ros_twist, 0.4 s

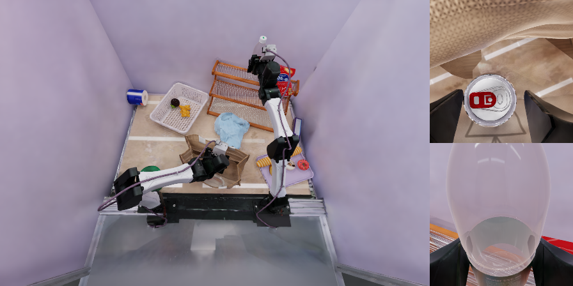R 673 -190 393, 99 11 11, 11 -99 1, 58. L 210 5 134, 70 -28 -65, -39 -92 -2, 65. Camera -108 49 967, 45 -4 -89, 0 -100 5

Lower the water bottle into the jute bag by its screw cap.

right_twist: {linear: {x: -0.010, y: -0.001, z: 0.019}, angular: {x: 0.00, y: 0.00, z: 0.00}}
right_gripper: {position: 0.050}
left_twist: {linear: {x: 0.001, y: 0.002, z: 0.086}, angular: {x: 0.00, y: 0.00, z: 0.00}}
left_gripper: {position: 0.064}
